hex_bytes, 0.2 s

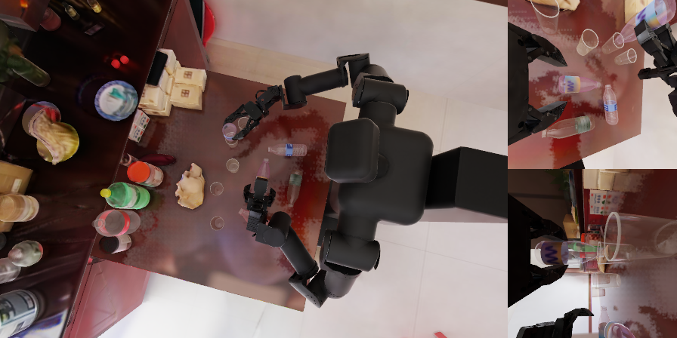R -107 1171 355, -76 14 -64, 64 0 -76, 56. L 27 1257 132, 10 85 52, 98 0 -18, 85. Camera 1349, 0 99 17, 100 0 0

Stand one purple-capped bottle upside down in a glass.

837800806800800800DA78008008008008008002EF
